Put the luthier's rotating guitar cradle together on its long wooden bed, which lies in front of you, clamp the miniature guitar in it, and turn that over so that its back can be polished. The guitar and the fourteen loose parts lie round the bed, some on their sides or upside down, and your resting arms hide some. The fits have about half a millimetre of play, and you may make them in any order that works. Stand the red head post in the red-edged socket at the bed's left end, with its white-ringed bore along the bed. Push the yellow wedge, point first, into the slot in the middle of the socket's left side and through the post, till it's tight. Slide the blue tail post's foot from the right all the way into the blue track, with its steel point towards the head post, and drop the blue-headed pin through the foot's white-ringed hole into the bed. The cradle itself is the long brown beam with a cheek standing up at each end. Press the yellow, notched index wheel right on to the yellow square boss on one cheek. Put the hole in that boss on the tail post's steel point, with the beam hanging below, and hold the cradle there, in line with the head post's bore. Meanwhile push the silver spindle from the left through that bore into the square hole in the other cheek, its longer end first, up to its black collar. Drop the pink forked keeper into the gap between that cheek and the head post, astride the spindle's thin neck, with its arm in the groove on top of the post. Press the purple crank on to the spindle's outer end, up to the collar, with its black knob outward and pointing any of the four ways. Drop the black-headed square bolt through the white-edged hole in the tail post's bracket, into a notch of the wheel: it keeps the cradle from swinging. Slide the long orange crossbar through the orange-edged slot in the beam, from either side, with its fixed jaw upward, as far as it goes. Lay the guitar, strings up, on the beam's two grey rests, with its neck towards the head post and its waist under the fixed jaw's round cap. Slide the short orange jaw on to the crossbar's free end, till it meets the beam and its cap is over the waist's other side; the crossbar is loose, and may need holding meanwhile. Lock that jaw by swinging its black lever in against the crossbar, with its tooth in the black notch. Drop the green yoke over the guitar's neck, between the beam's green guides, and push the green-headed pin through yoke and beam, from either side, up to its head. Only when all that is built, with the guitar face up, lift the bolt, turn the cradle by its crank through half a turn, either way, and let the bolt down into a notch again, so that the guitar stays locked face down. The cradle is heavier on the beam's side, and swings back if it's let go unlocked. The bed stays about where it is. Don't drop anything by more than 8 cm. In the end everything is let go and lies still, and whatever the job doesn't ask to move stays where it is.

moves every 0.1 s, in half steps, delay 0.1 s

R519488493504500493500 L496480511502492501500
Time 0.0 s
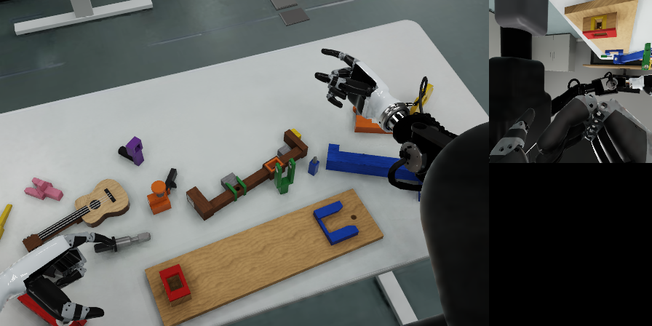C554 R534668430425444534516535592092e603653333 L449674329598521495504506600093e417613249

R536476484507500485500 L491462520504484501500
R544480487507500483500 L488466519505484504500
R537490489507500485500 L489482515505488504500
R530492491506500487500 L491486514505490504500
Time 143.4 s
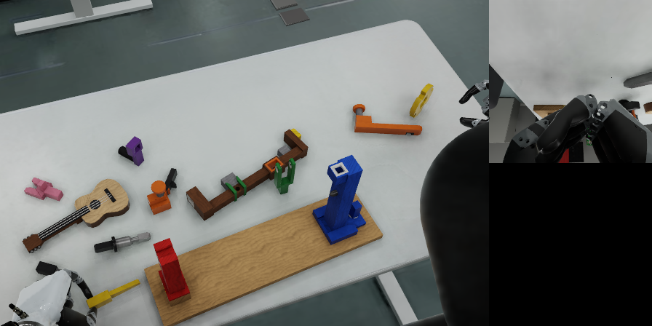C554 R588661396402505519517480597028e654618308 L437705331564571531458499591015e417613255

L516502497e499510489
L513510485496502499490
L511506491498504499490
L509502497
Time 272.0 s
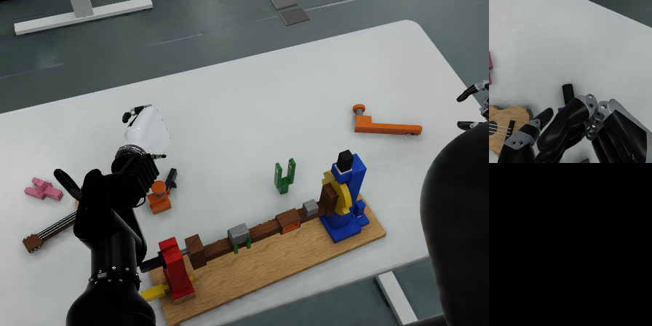C554 R588661396402505518517481597039e650609316 L445700408462587532567502574046e460650300

L500500500499500502460
L500500500500500500477
L500500500500500500477
L500500500500500500477
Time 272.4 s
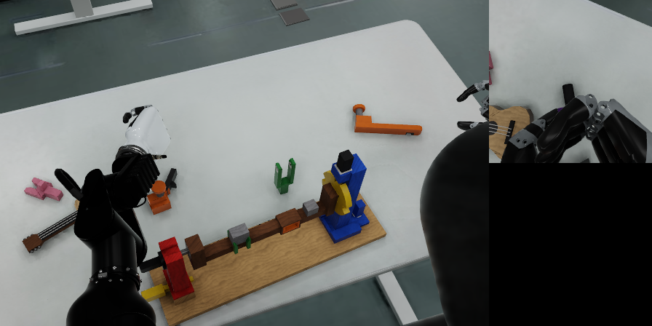C554 R588661396402505518517481597039e650609316 L445700408461587532567503574027e460650300

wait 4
L492480491499496497490
L485462482497492495490
L478468476503490497490
L479486472504490499490
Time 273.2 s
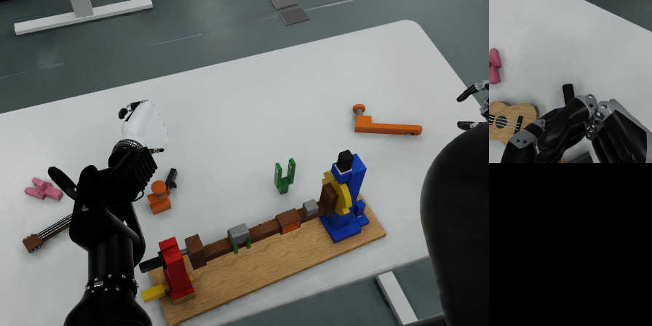C554 R588661396402505518517481597039e650609316 L444695406462588530565502576027e459653297

L483496469503492499490
L484494472504492499490
L483494474504492499490
L484494472504492499490
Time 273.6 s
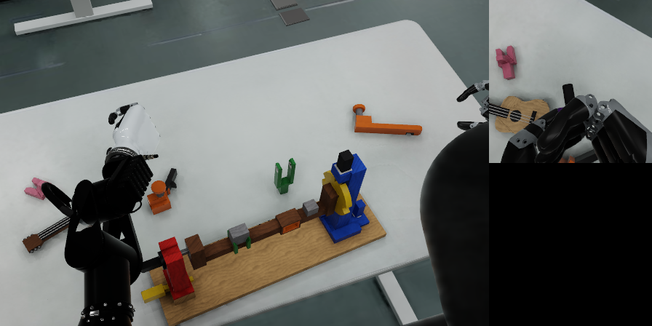C554 R588661396402505518517481597039e650609316 L442692401461587531560498580027e458658291

L486496479503494499490
L490498478500494500490
L490492474500492500490
L490492472503490499490
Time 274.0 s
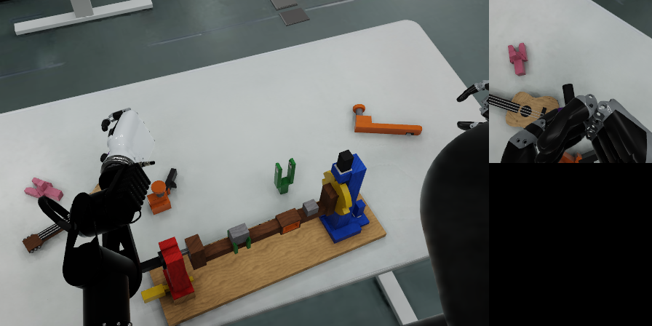C554 R588661396402505518517481597039e650609316 L440691397461587531556496582027e457662287

L491494470502490501490
L495494469502492501490
L496494472503492499490e488510471
L495494471501490498490e486508472
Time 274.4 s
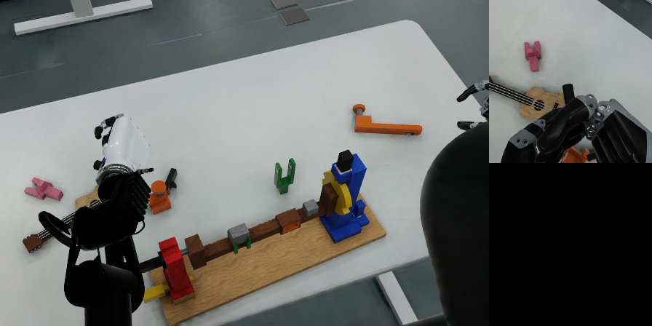C554 R588661396402505518517481597039e650609316 L439689391459586530551494586027e458665282

L488494479499494502490
L492498481499496502490
L491498474500494500490
L491498470500492500490
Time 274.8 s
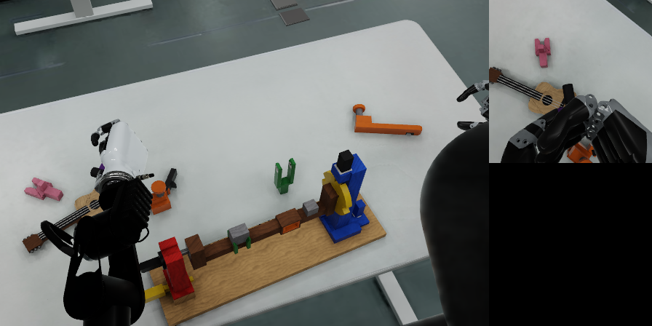C554 R588661396402505518517481597039e650609316 L438688387458586528547494588027e456666278

L489500469499492502490
L491500468499492502490
L491498468500492500490e488504473
L493498470500492500490e486502472
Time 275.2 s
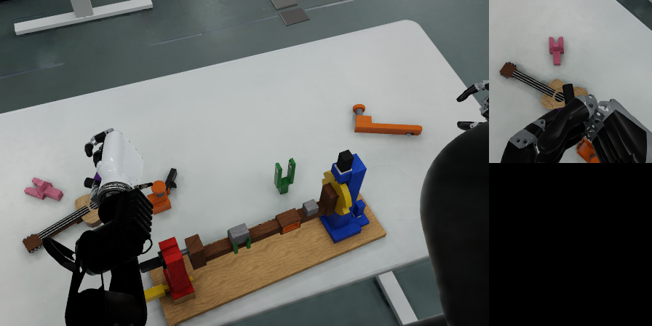C554 R588661396402505518517481597039e650609316 L437687380457586526542494591027e456668273

L484500470501490503490
L486506470499492502490
L489510469498492499490
L488510471498492499490
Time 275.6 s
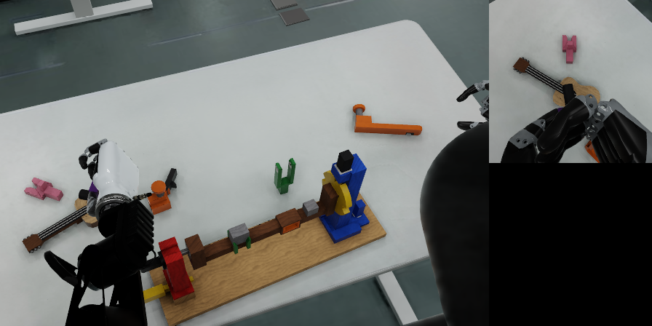C554 R588661396402505518517481597039e650609316 L435687375455586524536494593027e456669269

L488510471498492499490
L488508471498492499490
L488508471500492500490
L491506482
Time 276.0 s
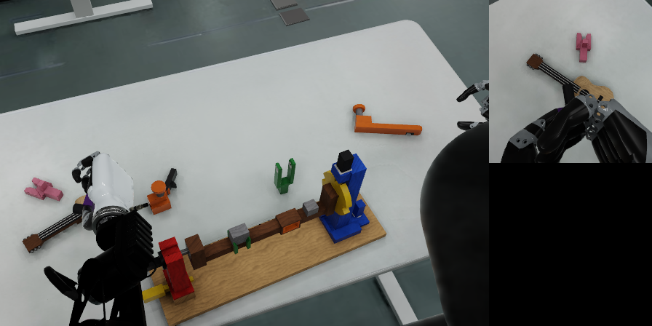C554 R588661396402505518517481597039e650609316 L433689370454587520531494595027e456670265

L493506481497496501490e490498484
L493506477499494502490e491498482
L486506470499492502490
L489510469497492501490
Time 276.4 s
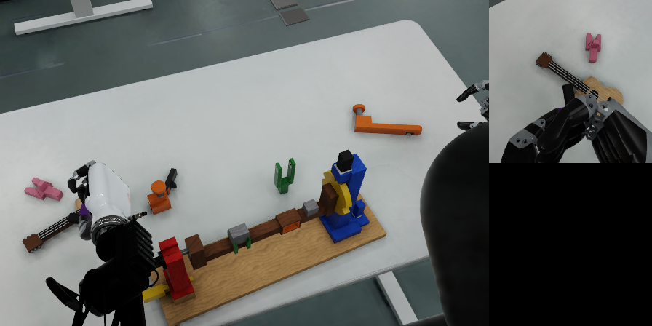C554 R588661396402505518517481597039e650609316 L432690366453586518527495596027e456671261

L488508471499494502490
L490508472499494502490
L489508469497492501490
L493506481
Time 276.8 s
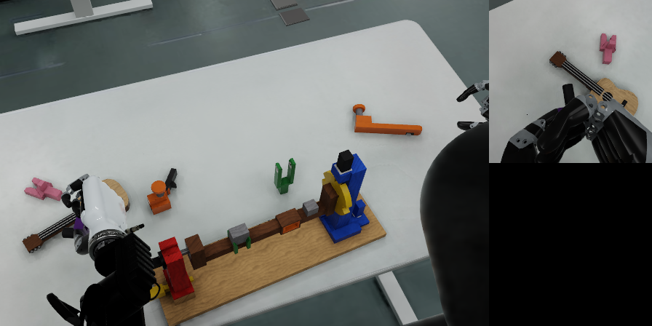C554 R588661396402505518517481597039e650609316 L430691360452586515523495597027e457671257

L495504482499496502490
L495502475497492501490
L495504469496492501490
L497504470496492501490
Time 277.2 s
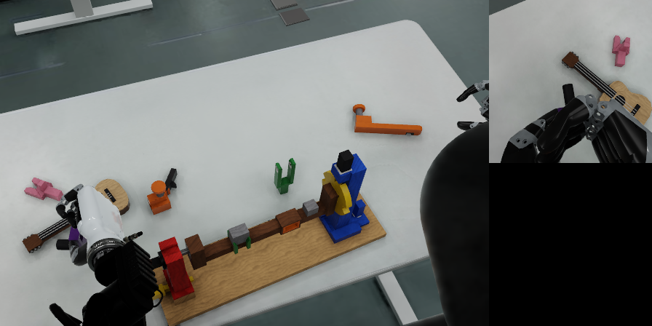C554 R588661396402505518517481597039e650609316 L428692356450586512518497598027e457672254

L496506472496492501490
L498504474497492501490
L499504477497494501490e492496487
L499504483e488496490
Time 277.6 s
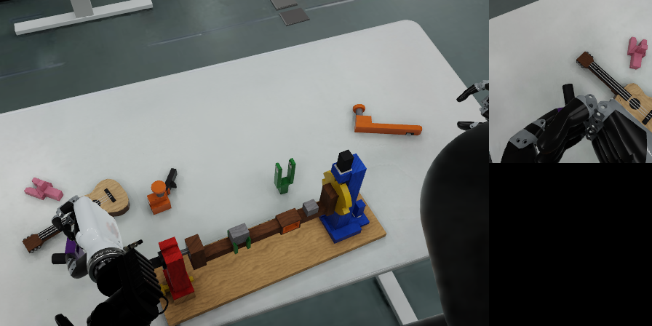C554 R588661396402505518517481597039e650609316 L429693350450586506512500599027e458672252

L492502485497496501490
L497504484497494501490
L501506484497494501490
L502508486
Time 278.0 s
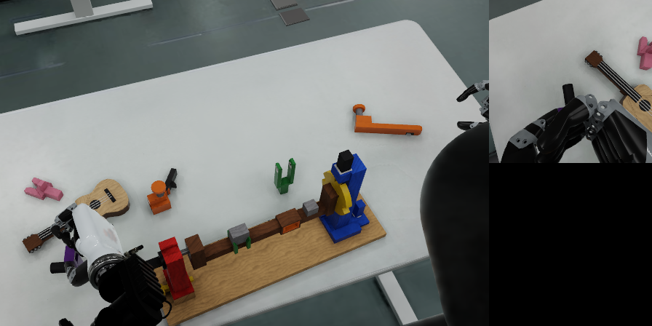C554 R588661396402505518517481597039e650609316 L428694347449586504509501600027e457672250

L502506488501496498490
L502506488501496498490
L501504490498496499490
L501504490
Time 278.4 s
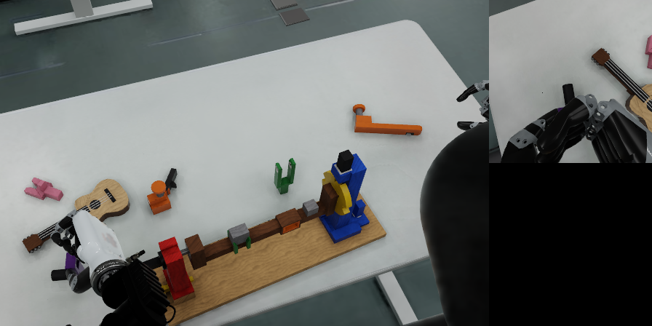C554 R588661396402505518517481597039e650609316 L428695345449586502506501600027e459672249

L502504492500496500490
L501504490
L503506490
L501504490498496499490
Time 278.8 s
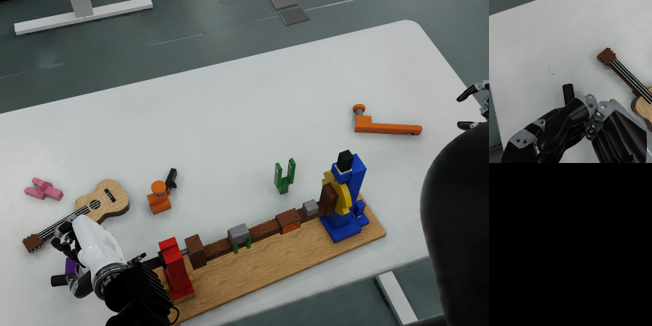C554 R588661396402505518517481597040e650609316 L428696343449586500504502600027e460672248

L503504490
L502504492
L501504490500496500490
L501504490
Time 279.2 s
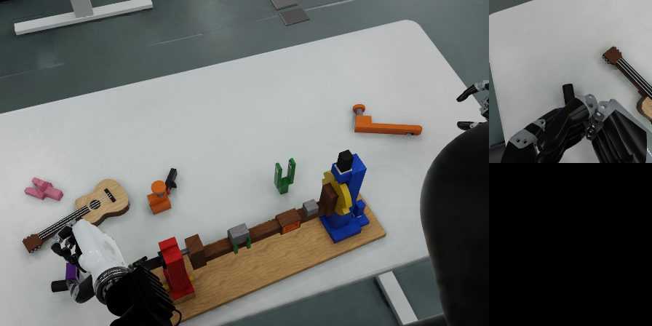C554 R588661396402505518517481597040e650609316 L428697341449586498501503600027e461673247

L503502497
hold
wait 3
L501504498
L501508498
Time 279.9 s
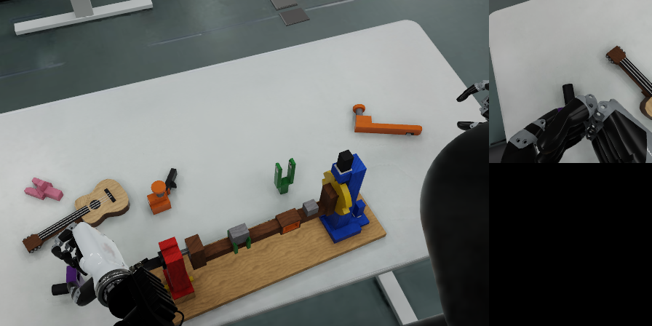C554 R588661396402505518517481597040e650609316 L428697340449586498501502600027e461673247

L501508498
L500510500
L500510500
L499508497
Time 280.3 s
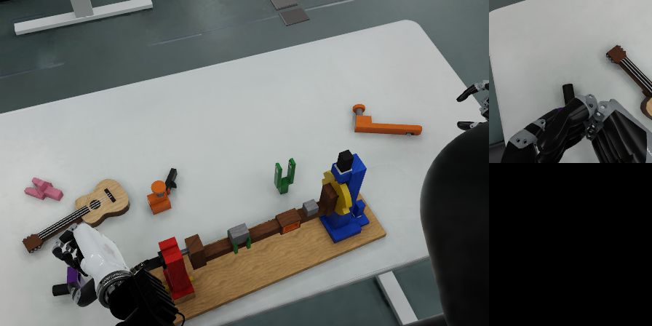C554 R588661396402505518517481597040e650609316 L429698340449586498501502600027e462673246

L499508497
L498510499
L500508500
hold
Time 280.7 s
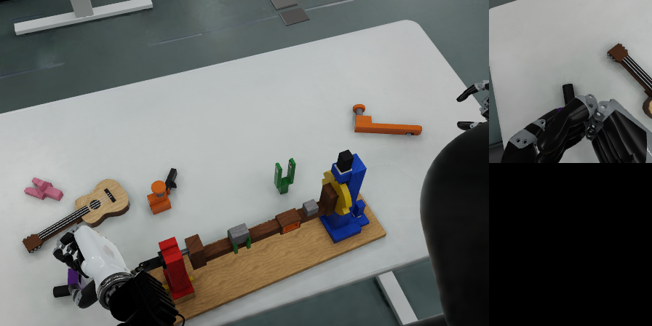C554 R588661396402505518517481597040e650609316 L428700340449586498501502600027e463673246

hold
hold
L499502497498500499529
L501502498498500499529
L498500499500500500520
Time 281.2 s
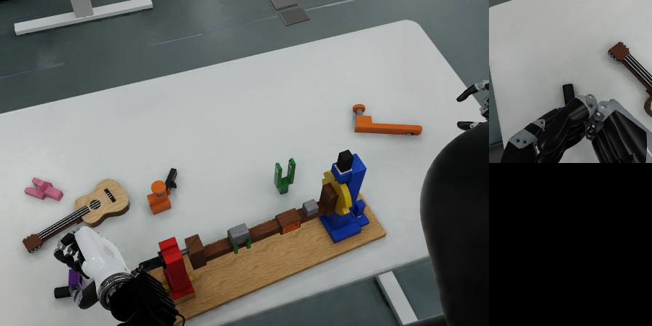C554 R588661396402505518517481597040e650609316 L429700340450586498501503600035e463673246

L497498501500500500506
hold
hold
hold
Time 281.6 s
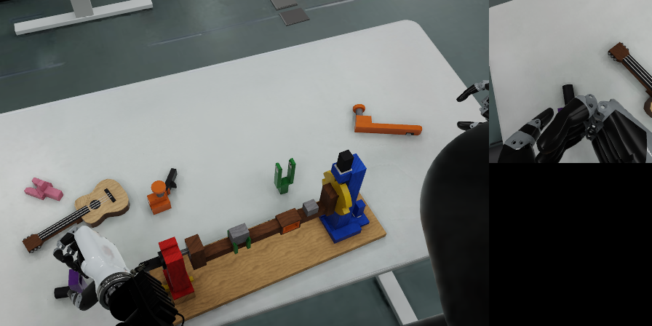C554 R588661396402505518517481597040e650609316 L428700340450586498501503600046e462673246

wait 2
L499480502496500513500
L499458504492502525500
L489450509494504532500
L476454509497504537500
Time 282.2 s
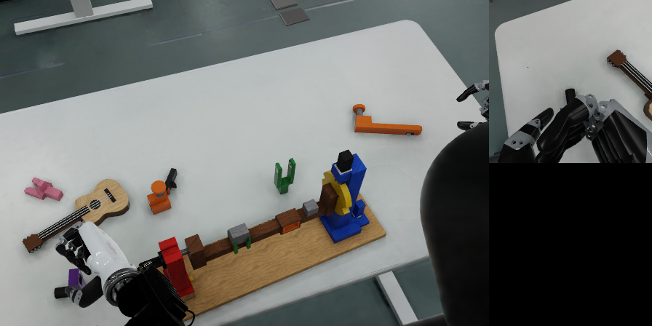C554 R588661396402505518517481597040e650609316 L428695340440580495501507600046e459672248

L471464505496504539500
L470468503496502539500e503500499
L468470502499502537500e510504495
L476482503496504532500
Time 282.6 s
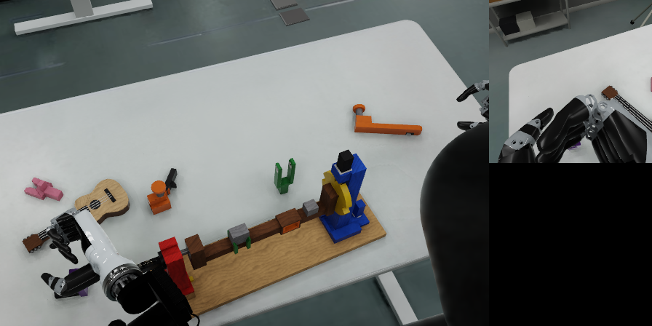C554 R588661396402505518517481597040e650609316 L421686341419559495500509600046e456671249

L472480502495504534500
L468474500497504537500e501500492
L473472500496504539500e504500489
L480482498495504534500
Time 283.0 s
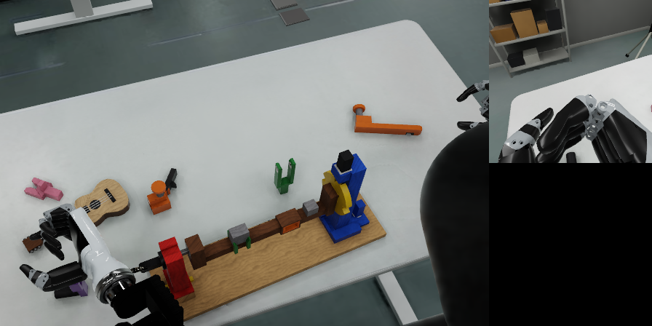C554 R588661396402505518517481597040e650609316 L415679342406535496500511599046e455671248

L481478500495506536500
L480472498494506538500
L482472496495504536500e495496488
L484472497495504536500e500498487
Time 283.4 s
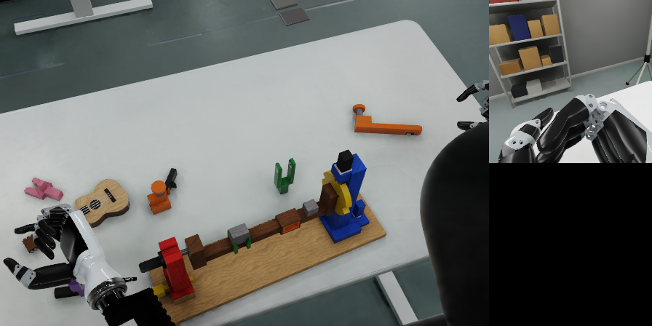C554 R588661396402505518517481597040e650609316 L411672342400505499500514599046e452669246

L491478495493506536500
L489474494490506537500
L492472493490506537500
L494470494493506536500e493494483
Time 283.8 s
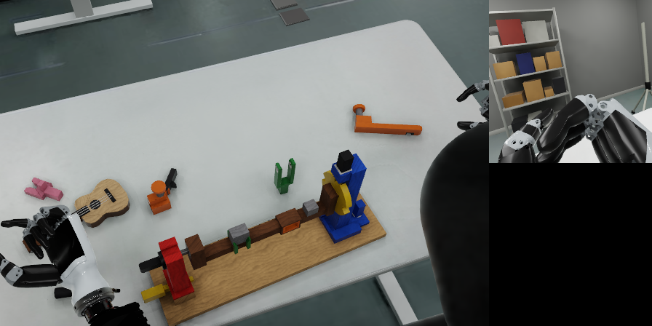C554 R588661396402505518517481597040e650609316 L410666341402482503500519598046e450668244

L495472494493506536500e497494484
L502478494491506535500
L504474495490506537500
L506472495492506537500
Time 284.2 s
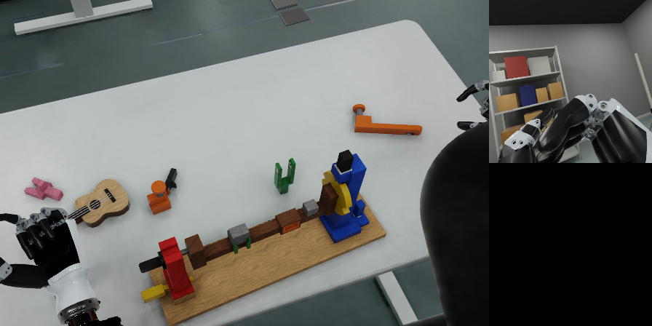C554 R588661396402505518517481597040e650609316 L410658340412453510498524597046e447665241

L509472499493506536500
L511472499493506536500e491492489
L515472499492508537500e495494488
L521478500493508536500
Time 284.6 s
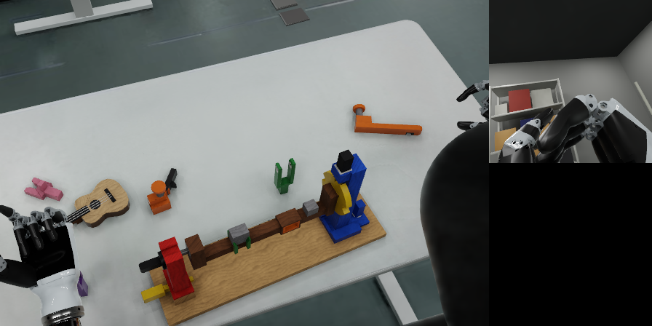C554 R588661396402505518517481597040e650609316 L412652340426434515496527596046e444663240

L525478502493508536500
L529474503495508536500
L532474504495506536500
L534476505497506537500
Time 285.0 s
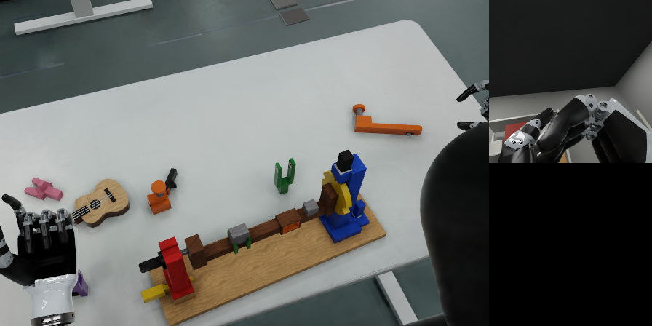C554 R588661396402505518517481597040e650609316 L419647341447418522494530595046e442661238

L532482504497508530500
L524486503497506524500
L523488505497504524500e499498497
L525490506498504527500e502500501
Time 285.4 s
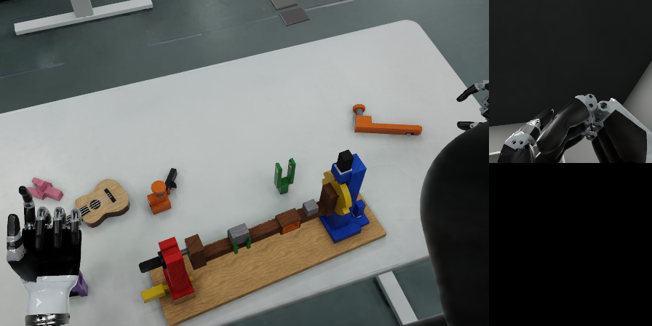C554 R588661396402505518517481597040e650609316 L425643342468409526492530595046e439658238

L528498505496504526500
L522498503497502522500
L520498502497502524500
L526502504497504529500
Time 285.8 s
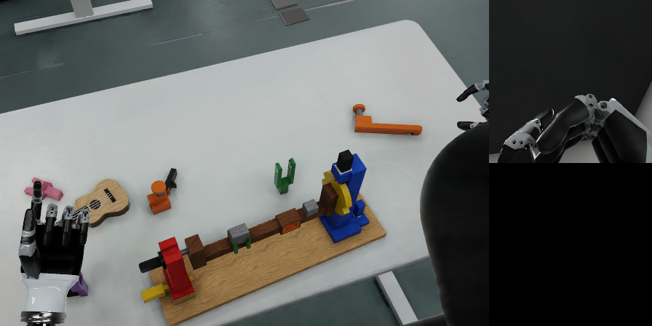C554 R588661396402505518517481597040e650609316 L432642343489405529488530595046e438658238

L518502504497502522500
L517504505497500522500
L523508505497502529500
L516508503497502522500
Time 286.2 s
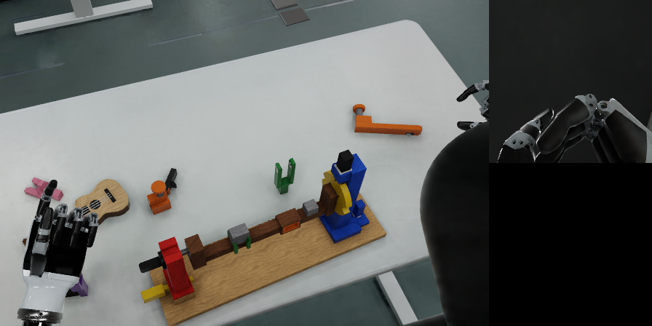C554 R588661396402505518517481597040e650609316 L436643344505405531484530594046e437657238

L514510502497500522500
L518516504498500527500
L513514504499500523500
L511516504499500523500
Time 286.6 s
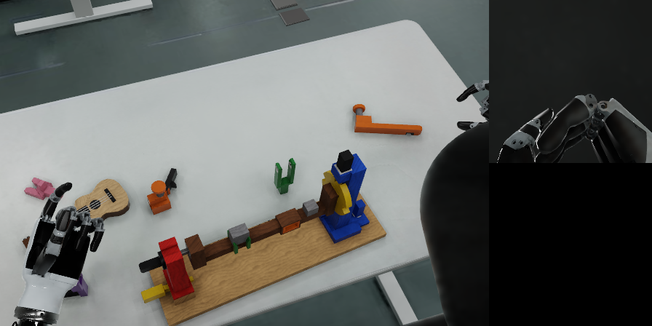C554 R588661396402505518517481597040e650609316 L441646344524408532479528594046e437656238

L514520502497500529500
L510516501497500522500
L506516502497500522500
L508524502497502530500
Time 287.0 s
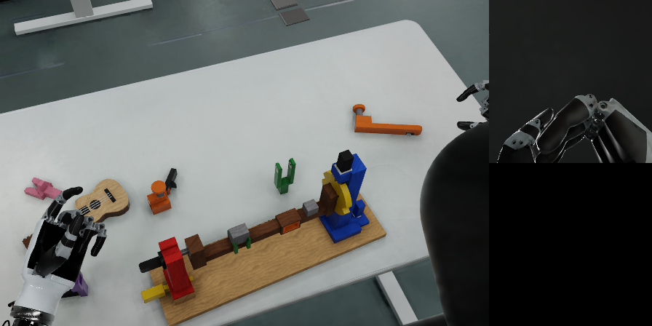C554 R588661396402505518517481597040e650609316 L443649345539414533475525594046e436656239

L504518501497502522500
L502516501498502520500
L504524501497504529500
L500518500497502522500e484482505
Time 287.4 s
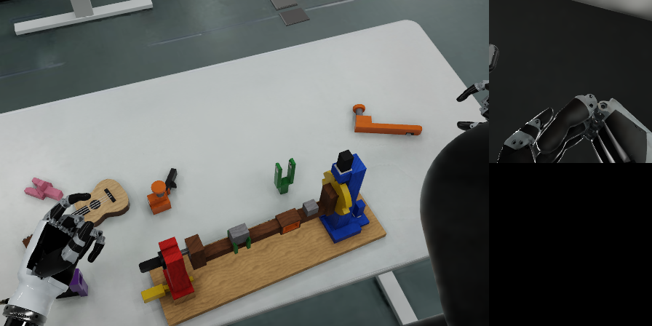C554 R588661396402505518517481597040e650609316 L445654345555424534473522594046e434654240

L497516501497502522500e482480505
L498524499495504528500
L496520501497504522500
L496520499497504522500
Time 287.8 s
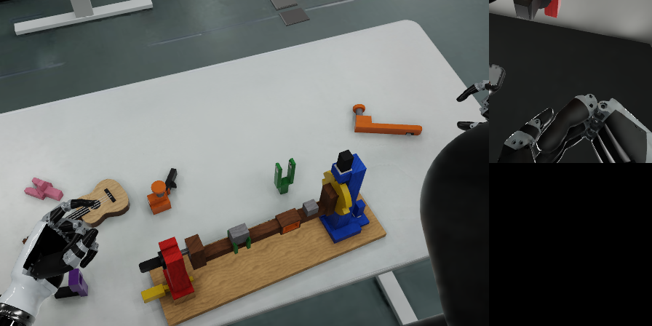C554 R588661396402505518517481597040e650609316 L445659345568435534471520594046e432652241

L496524499496504526500
L494522498497504524500
L492522499497504522500
L492526499497504524500
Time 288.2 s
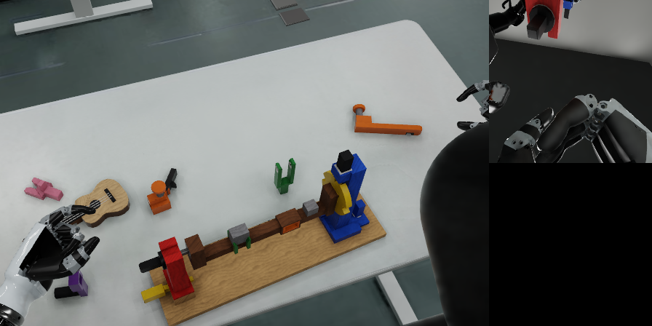C554 R588661396402505518517481597040e650609316 L444664344580449533471517594046e430649242

L492522499495504523500e483478507
L490522499495504523500e483476507
L486522498497506529500
L488520498498504525500
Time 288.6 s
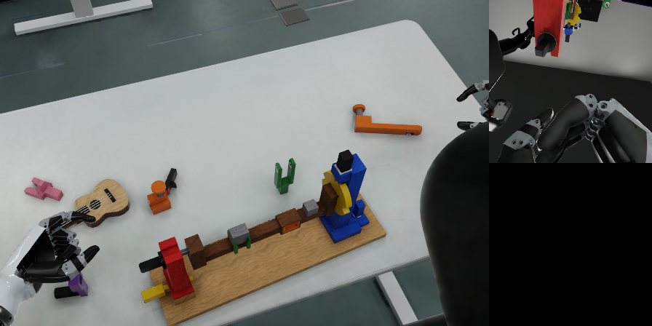C554 R588661396402505518517481597040e650609316 L443670343590468531473515595046e427646244

L487518500497504522500
L486524498496506526500
L486518498497504524500
L484516497497504522500
